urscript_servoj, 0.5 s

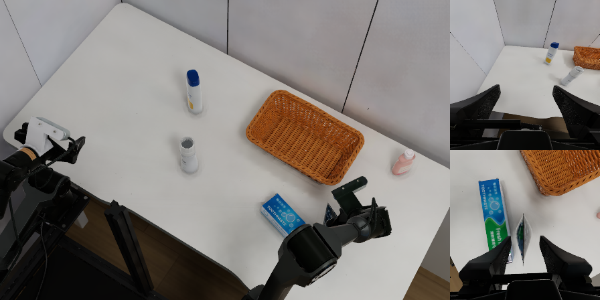R joints -26 100 -57 31 53 -107, 316 -354 104, 19 37 -91, 88 -48 -1, 53. L joints 4 -1 -29 0 66 -1, 100 321 260, 85 8 -52, 11 -99 3, 100. Camera -358 -430 1673, 39 24 -89, 53 -85 0
servoj([-0.4545, 1.7467, -0.9926, 0.5412, 0.9241, -1.8694]) # right
rq_move(120) # right
servoj([0.0700, -0.0153, -0.5074, -0.0054, 1.1538, -0.0205]) # left
rq_move(0) # left

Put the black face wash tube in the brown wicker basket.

servoj([-0.4327, 1.7697, -0.9565, 0.5660, 0.8663, -1.8932]) # right
rq_move(255) # right
